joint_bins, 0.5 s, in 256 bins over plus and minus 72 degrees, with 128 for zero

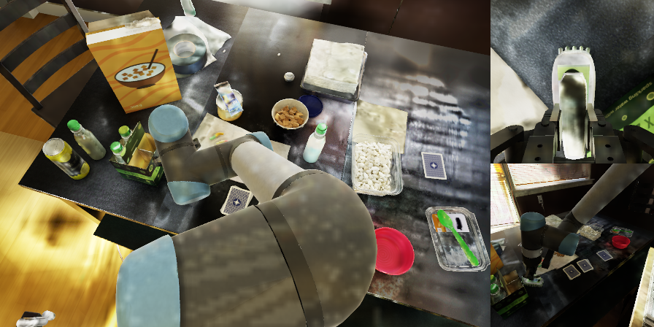R joints -159 -59 107 -153 -88 172, 549 362 66, 23 13 -97, -48 88 0, 17. Camera 134 173 855, 45 0 -89, 0 -100 0

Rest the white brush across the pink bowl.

128 122 129 133 128 128 0
